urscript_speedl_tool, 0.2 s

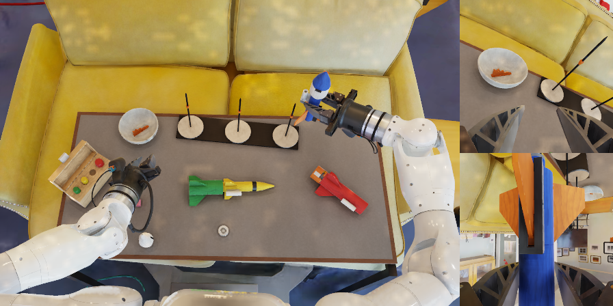R 237 981 599, -80 25 54, -56 1 -83, 30. L -213 1083 465, 16 51 85, 90 -43 9, 33. Camera 1459, 2 91 41, 100 -2 0

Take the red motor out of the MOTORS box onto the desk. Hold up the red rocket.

speedl(in_tool([0.045, 0.009, 0.073, -0.01, 0.00, -0.01]), a=5) # right
rq_move(255) # right
speedl(in_tool([0.001, -0.229, 0.025, 0.92, 0.48, 0.25]), a=5) # left
rq_move(132) # left
